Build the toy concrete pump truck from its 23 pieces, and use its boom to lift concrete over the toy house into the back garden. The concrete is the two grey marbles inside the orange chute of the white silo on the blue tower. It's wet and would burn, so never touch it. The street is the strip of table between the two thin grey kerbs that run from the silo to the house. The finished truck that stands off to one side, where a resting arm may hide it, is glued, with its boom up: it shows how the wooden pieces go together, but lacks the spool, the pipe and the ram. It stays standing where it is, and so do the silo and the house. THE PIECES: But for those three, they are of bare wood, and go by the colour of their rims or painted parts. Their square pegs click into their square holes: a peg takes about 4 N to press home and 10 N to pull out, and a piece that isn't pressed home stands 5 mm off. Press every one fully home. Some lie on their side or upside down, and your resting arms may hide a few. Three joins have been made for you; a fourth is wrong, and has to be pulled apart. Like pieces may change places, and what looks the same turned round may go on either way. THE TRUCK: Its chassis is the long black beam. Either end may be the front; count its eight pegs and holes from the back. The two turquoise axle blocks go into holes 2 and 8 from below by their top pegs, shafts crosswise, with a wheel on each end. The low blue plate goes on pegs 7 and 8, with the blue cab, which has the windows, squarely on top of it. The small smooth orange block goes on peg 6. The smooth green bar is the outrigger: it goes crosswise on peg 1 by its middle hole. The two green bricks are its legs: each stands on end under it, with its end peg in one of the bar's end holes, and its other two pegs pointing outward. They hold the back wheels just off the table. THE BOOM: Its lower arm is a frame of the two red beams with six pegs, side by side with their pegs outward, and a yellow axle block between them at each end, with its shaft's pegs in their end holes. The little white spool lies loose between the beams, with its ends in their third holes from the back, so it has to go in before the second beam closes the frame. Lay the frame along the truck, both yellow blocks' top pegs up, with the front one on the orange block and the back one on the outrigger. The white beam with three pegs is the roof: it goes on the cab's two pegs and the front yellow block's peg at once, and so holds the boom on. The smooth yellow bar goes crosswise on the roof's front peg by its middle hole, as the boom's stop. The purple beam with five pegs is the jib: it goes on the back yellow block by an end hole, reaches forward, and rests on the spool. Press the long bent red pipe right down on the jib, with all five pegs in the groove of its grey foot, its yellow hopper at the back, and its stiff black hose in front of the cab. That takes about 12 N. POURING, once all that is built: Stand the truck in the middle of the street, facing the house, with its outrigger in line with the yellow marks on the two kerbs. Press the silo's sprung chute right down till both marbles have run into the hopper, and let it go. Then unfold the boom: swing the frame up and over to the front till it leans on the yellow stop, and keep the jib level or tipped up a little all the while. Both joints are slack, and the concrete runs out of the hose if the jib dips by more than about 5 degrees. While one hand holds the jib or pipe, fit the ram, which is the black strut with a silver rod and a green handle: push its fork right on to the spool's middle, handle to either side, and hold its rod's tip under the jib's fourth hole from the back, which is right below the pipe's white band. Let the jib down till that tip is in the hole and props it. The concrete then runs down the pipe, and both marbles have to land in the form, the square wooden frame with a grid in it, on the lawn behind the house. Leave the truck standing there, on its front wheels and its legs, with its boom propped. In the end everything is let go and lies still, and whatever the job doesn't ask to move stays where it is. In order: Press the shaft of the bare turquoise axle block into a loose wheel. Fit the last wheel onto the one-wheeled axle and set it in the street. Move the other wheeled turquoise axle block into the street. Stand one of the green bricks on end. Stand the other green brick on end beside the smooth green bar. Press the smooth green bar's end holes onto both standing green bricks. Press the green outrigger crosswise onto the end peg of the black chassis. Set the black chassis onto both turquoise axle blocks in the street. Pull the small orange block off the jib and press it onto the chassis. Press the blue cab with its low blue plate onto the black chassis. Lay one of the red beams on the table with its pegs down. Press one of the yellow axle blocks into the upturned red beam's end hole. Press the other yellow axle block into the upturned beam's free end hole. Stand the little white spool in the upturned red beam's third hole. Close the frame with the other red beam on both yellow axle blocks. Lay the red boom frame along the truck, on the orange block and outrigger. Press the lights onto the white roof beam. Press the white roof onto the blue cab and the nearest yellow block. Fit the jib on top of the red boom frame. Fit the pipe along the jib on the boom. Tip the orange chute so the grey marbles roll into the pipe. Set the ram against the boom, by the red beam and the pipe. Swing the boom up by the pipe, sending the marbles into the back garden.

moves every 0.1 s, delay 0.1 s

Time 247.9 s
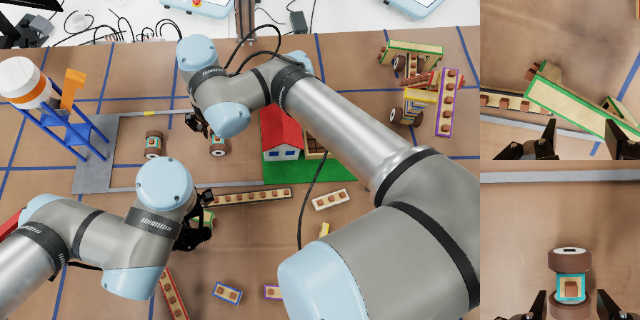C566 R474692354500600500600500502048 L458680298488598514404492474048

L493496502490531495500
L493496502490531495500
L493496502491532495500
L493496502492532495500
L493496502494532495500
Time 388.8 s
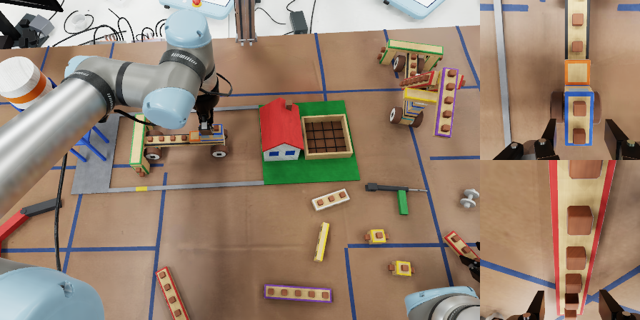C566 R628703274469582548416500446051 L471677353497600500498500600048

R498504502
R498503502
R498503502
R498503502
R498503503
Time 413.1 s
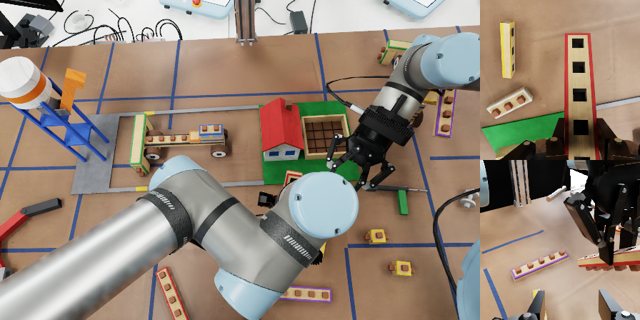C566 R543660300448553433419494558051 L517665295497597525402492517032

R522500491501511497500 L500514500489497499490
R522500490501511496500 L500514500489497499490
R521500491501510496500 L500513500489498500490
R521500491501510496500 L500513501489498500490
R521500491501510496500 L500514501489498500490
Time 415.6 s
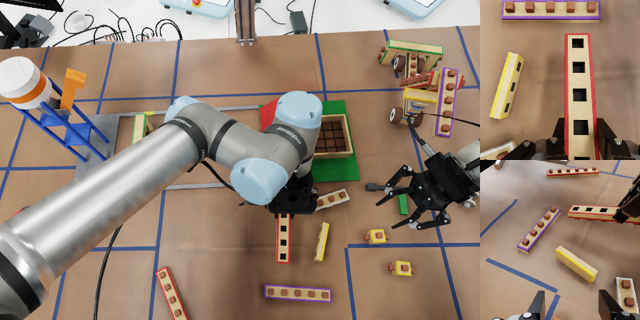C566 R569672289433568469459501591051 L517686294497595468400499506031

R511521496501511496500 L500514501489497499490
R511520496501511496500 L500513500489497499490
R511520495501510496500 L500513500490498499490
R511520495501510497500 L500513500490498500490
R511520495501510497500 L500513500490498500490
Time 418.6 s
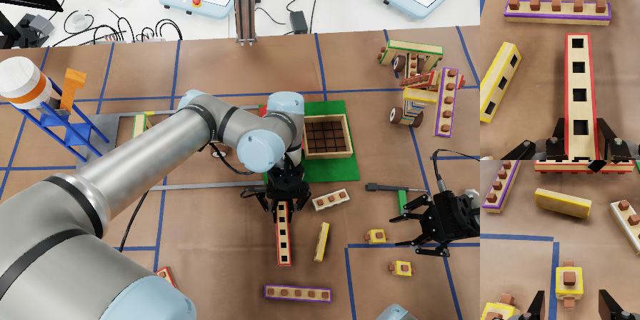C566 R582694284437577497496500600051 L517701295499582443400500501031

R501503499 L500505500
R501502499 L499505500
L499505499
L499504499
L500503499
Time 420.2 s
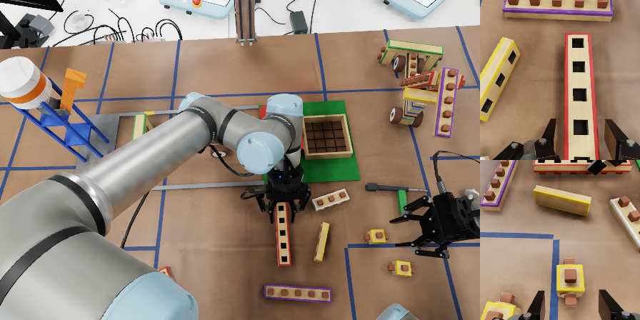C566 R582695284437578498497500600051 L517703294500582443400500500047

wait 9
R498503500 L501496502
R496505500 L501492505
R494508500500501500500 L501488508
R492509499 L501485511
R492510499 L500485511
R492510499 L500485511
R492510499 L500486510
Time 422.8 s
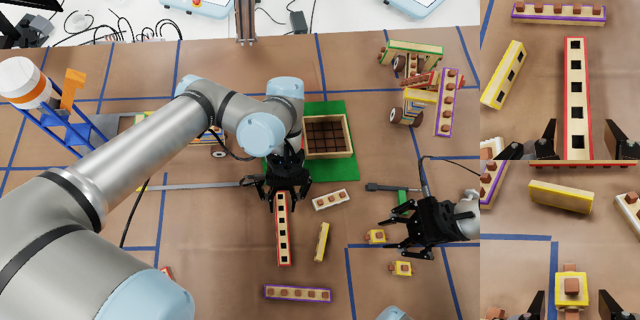C566 R577701284437578499498500600051 L516695300500582443400500500047

R495505500
R495505500
R496504500
R496504499
R496504499
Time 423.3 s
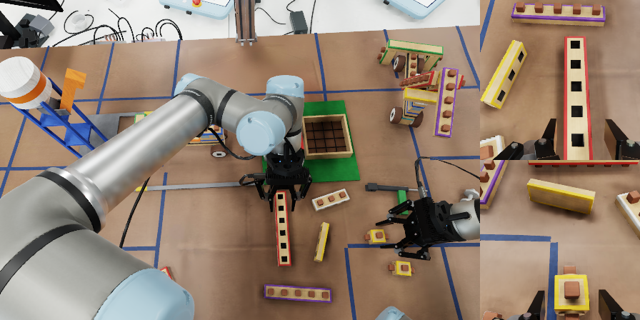C566 R576703284437578499498500600051 L516695300500582443400500500047

R496504499
R496504499
R497503499
R497503499
R497503500
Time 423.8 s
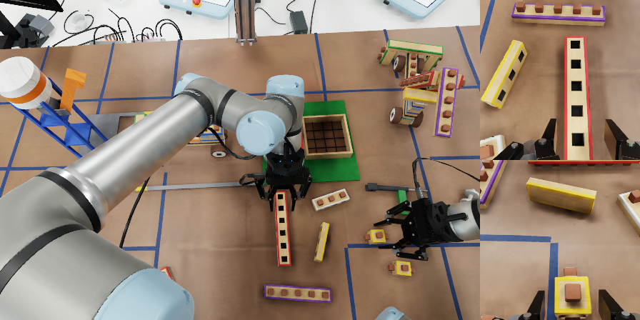C566 R576704284437578499498500600051 L517695300500582443400500500047

R496503500
R496503500
R497503499
R497502499
R498501499
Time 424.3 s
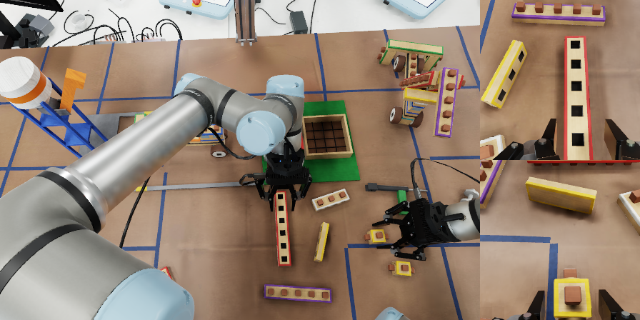C566 R575704284437578499498500600051 L517695300500582443400500500047

hold
R499501500500500500460
R499501500500500500460
R499500500500500500460
hold
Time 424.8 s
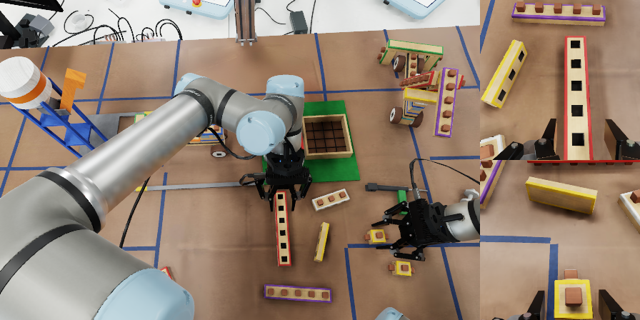C566 R575705284437578499498500600044 L517695300500582443400500500047

R500500500500500500462
R500500500500500500468
R500500500500500500468
R500500500500500500468
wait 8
R500495500 L495500497500499500505
R500491500 L491500493500498500505
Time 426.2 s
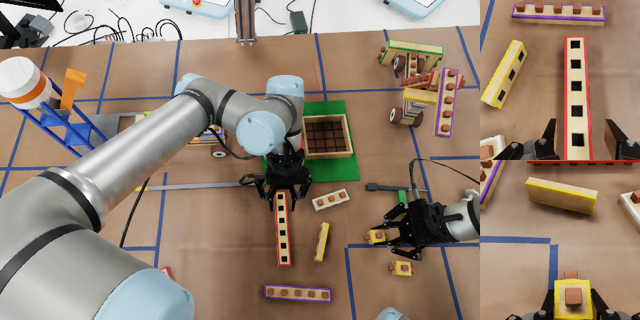C566 R574705284437578499498500600032 L516695300500582443400500500047

R500490500 L490500492501498500505
R501488501 L487498491501497500505
R500489501501499500490 L485498489502497500500
R500489501 L483498488502496500500
R500489502502498500490 L482498487502496500500
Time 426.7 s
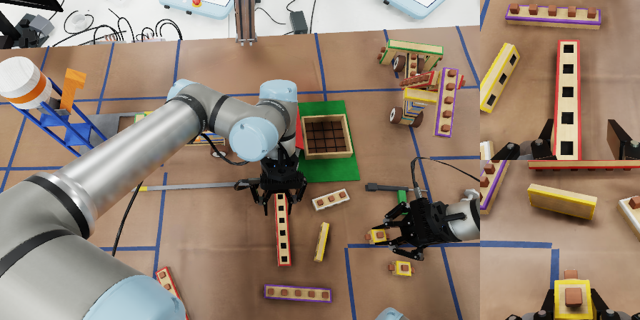C566 R574702283437578498498500600032 L513696297501582443400499498052

R499488502503498500490 L481498487502496500500
R499488502503498500490 L481498487502496500500
R499488502503498500490 L481498487501496500500
R499490502503497500490 L481498487501496500500
R498492502504497500490 L481498486501496500500
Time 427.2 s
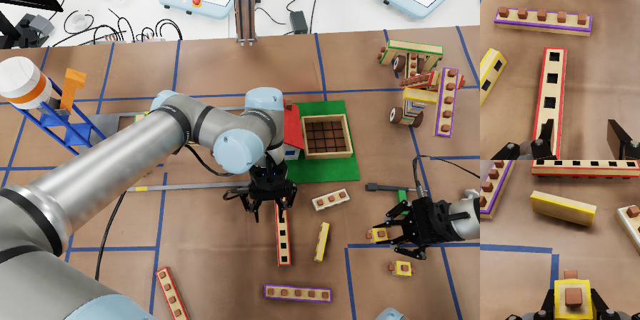C566 R574699284437578499496498600032 L507696293503583445400499494052

R497494503504496500490 L481498486502496500500
R496495503505495500490 L481498486502496500500
R496496503505495500490 L481498486502496500500
R496496503506495500490 L480498486502496500500
R496496503506495500490 L480498486502496500500
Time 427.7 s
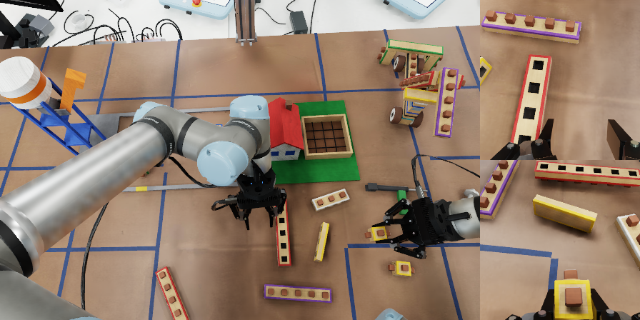C566 R573697284437578500492494599032 L501695289505584446401499490052

R496497503505495500490 L481498487502496501500
R496497503505495500490 L481498487502496501500
R495498503506494500490 L481498487502496501500
R495497503506494500490 L481498487502496500500
R495497503506494500490 L481498486502496500500
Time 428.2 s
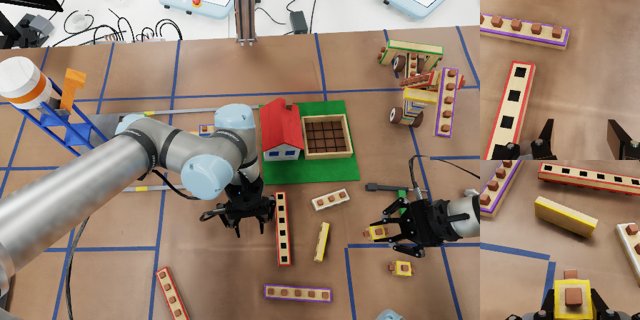C566 R571696285437578500487489598032 L495695285506585448401499486052

R495498503506494500490 L480498486502496500500
R495498503506494500490 L480498486502496500500
R495498503507494500490 L480499486502496500500
R495498502506494500490 L481499487501496500500
R495498502506494500490 L481499487501496500500
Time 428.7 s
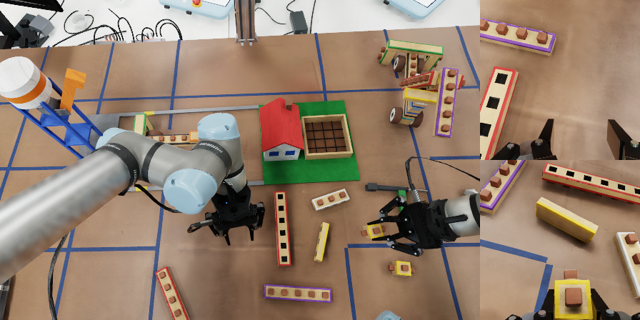C566 R570696286437578501480482596032 L489695281508586449402499482052

R495498502506494500490 L481499487501496500500
R495498503506494500490 L481498487502496500500
R495498503506494500490 L481498486502496501500
R494498503506494500490 L481498486502495501500
R494498503507494500490 L480499486502495501500
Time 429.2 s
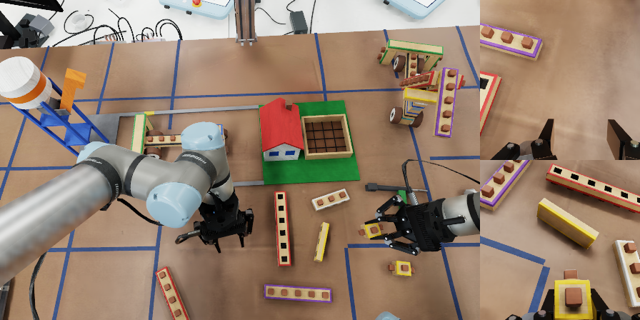C566 R568695286437577502475477594032 L484695277510586451403499478052

R494497503507494500490 L480499486502495500500
R495498503506494500490 L481499487502496500500
R495498503506494500490 L481499487502496500500
R495498503506494500490 L481499487502496500500
R495498503506494500490 L481499487502496500500
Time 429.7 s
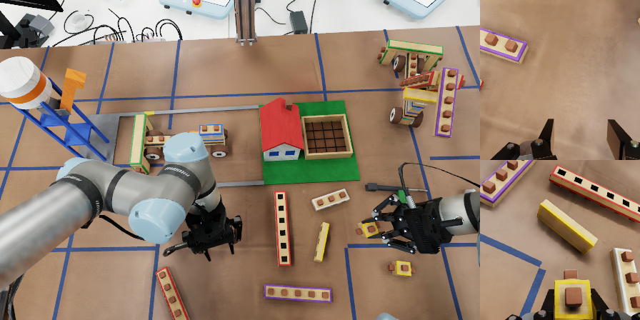C566 R566695287437577503469471590032 L478695272512587453404499473052

R495497503506494500490 L481499486502496500500
R495497502506494501490 L481498486502496500500
R495497502506494501490 L480498486501496500500
R495498502507494501490 L480498486501496501500
R495498502506494500490 L481499487501496501500
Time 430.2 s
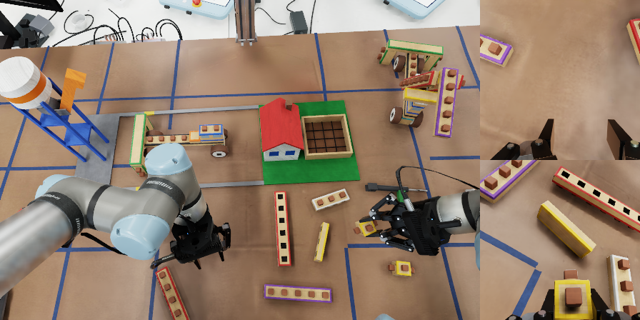C566 R565694288436577504463465586032 L472695268514588454405499469052

R494498502506494500490 L481499487502496501500
R494498503506494500490 L481499487502496500500
R494498503506494500490 L481499487502496500500
R495498503506494500490 L481499486502496500500
R495498503506494500490 L480499486502496500500
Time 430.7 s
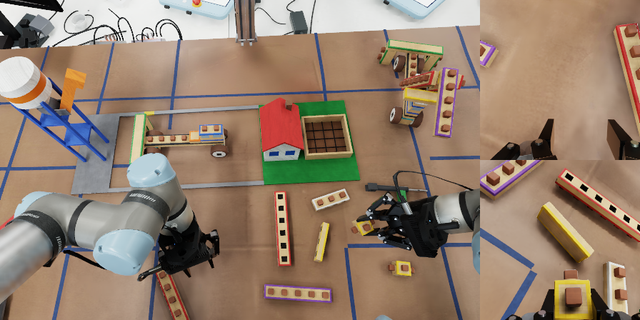C566 R563693289436576505458460582032 L466695264515589456406499465052

R495498503507494500490 L480499486502496500500
R495498503507494500490 L480499486502496500500
R495498503506494500490 L481499487502497500500
R495497503506494500490 L481499487502497501500
R494497503506494500490 L481499487502497501500
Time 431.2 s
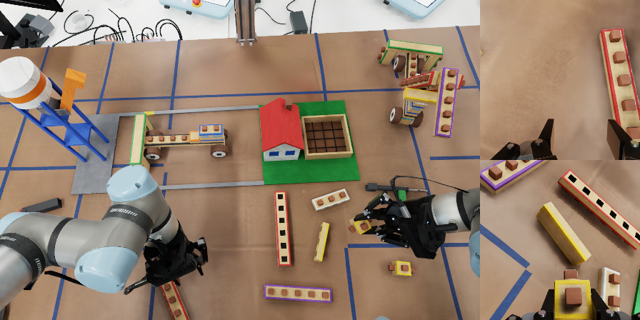C566 R562693289435576506453455576032 L460695260517589458408499461052

R494497503507494500490 L481499487502496501500
R494497503507493500490 L481499486502496500500
R494497503507493500490 L480500486501496500500
R494498503507493500490 L480500486501496500500
R494498503507493500490 L481500486501496500500
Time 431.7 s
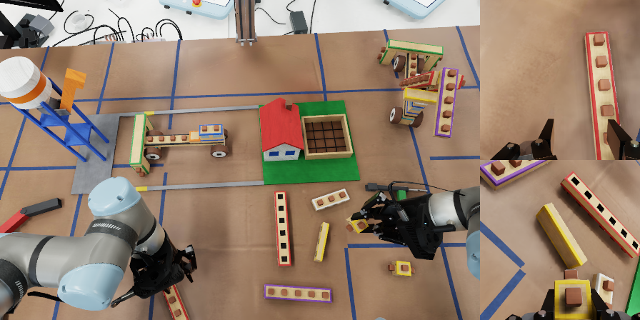C566 R560692290435576506448450570032 L454694256518590460409499458052

R491497505511490500490 L481499486502496500500
R488496506514487501490 L481499486502496500500
R488497506513487501490 L484499489502497500500
R485497507516484501490 L489499492
R483498507518482501490 L493500495
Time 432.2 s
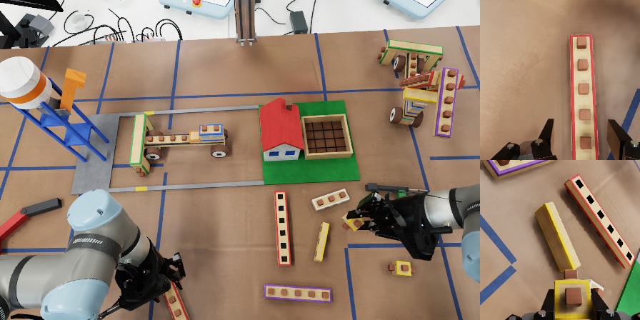C566 R557691292434575508442443557032 L448694252519591462411500454052

R481499508520480501490 L496500497
R479499509522478501490 L498500499
R478500509523477501490
R478500510524477501490
R477500510524477500490
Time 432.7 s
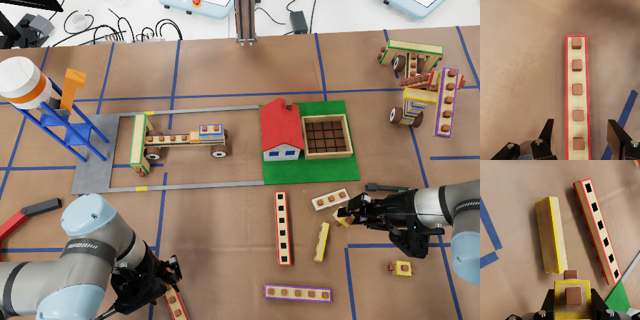C566 R551691294432573509433433531032 L447694251520591463411500454052

R477500510524477500490
R477500510524476500490
R477500510524476501490
R477499510524476501490
R478499511524476501490
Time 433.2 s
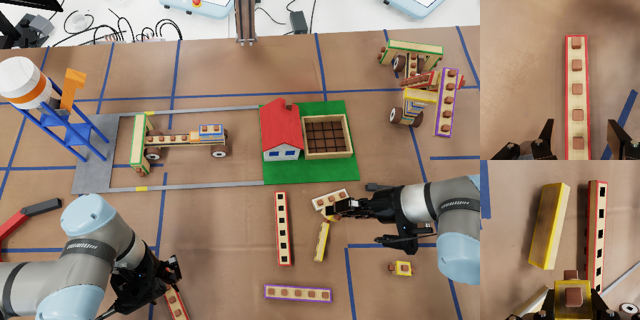C566 R545691297430570510429430496032 L447694251520591463411500454052

R478499511524476501490
R478499511524477501490
R478499511524477501490
R478499510524477501490
R478499510524476501490
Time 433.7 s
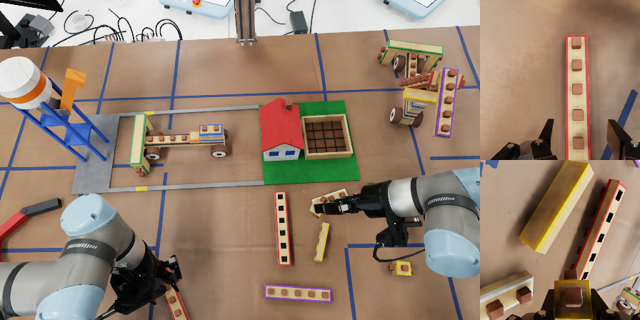C566 R538691300427568509435434462032 L447694251520591463411500454052

R477499510524476500490
R477500511524476500490
R477500511524476501490
R478500511524477501490
R478499510523477501490
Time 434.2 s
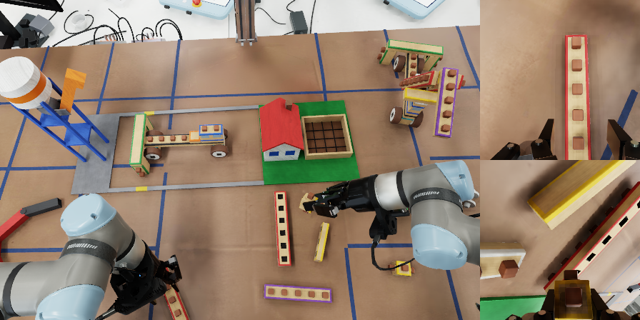C566 R531691303425565507448448432032 L447694251520591463411500454052

R483499508518482501490
R484499508517483500490
R485500508516484500490
R486500507515486500490
R487500507515486501490
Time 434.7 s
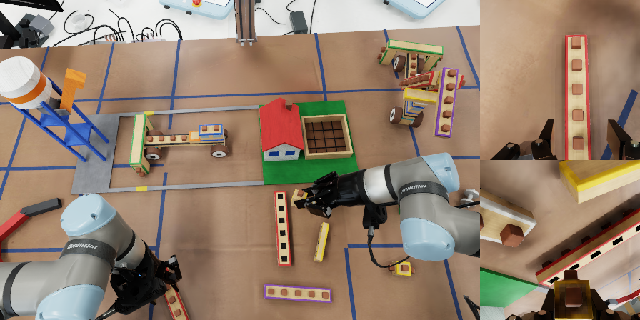C566 R526691306423564505464463415032 L447694251520591463411500454052

R487500507514486501490
R488499506514487501490
R489499506512488500490
R490499505511489500490
R491499505510490500490
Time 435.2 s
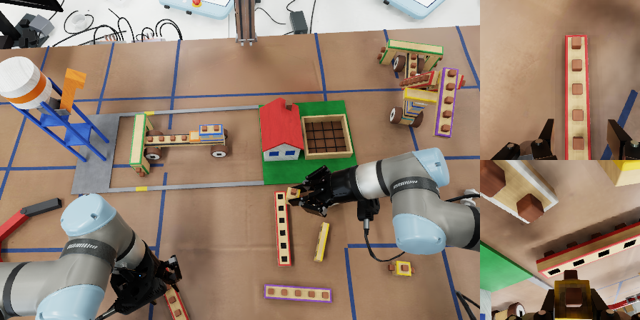C566 R522691307423563503476476406032 L447694251520591463411500454052

R491500505509491500490
R492500505509491500490
R493500504508492500490
R493500504508493501490
R495500503506495501490
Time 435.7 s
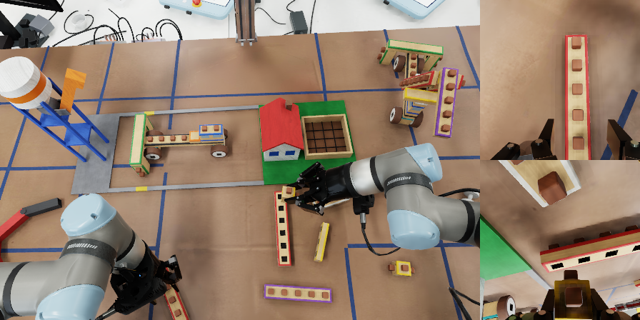C566 R519691309423563502486485402032 L447694251520591463411500454052

R495499503505495501490
R496499503505495500490
R496499503505495500490
R496500503504496500490
R496500503504496500490
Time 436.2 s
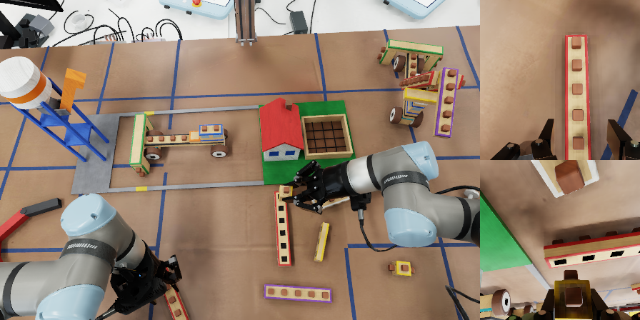C566 R518691309422563501491490401032 L447694251520591463411500454052

R496500503504496500490
R496500503504496500490
R496500503505496500490
R496500503505496500490
R497500503504496500490
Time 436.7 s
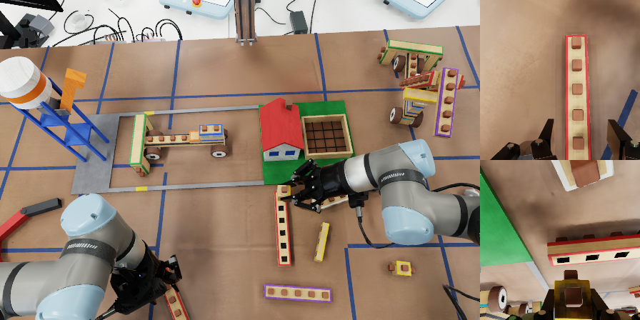C566 R517691310422563500495494400032 L447694251520591463411500454052

R497499502504496500490
R497499502504496500490
R497499502503497500490
R498500502503498500490
R499500502
